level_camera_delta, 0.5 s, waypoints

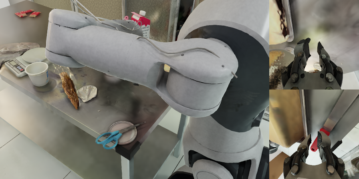R 296 632 1001, -31 91 -27, 23 34 91, 17. L 11 615 776, 14 97 21, -9 23 -97, 18. Camera 677, 0 65 76, 100 0 0

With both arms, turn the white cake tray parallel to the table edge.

R502497496499496491499 L512503532503509502499
